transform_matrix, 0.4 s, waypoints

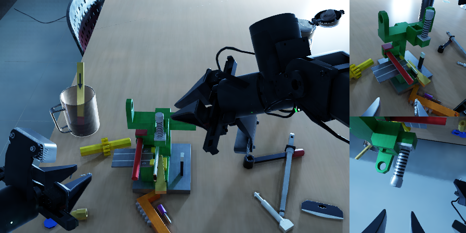R 387 -30 226, 30 80 -52, -95 22 -20, 21. L 306 128 156, 78 -56 -27, -57 -82 6, 32. Camera -58 -41 600, 75 3 -65, 5 -100 0
right matrix: 0.047 -0.954 0.296 0.387 -0.556 0.221 0.801 -0.030 -0.830 -0.202 -0.520 0.226; gripper: 0.021
left matrix: 0.256 -0.570 0.781 0.306 -0.104 -0.819 -0.564 0.128 0.961 0.063 -0.269 0.156; gripper: 0.032

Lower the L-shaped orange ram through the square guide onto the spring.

right matrix: 0.333 -0.915 0.229 0.372 -0.615 -0.027 0.788 -0.021 -0.715 -0.403 -0.571 0.232
left matrix: 0.416 -0.272 0.868 0.299 -0.010 -0.955 -0.295 0.092 0.909 0.114 -0.400 0.127
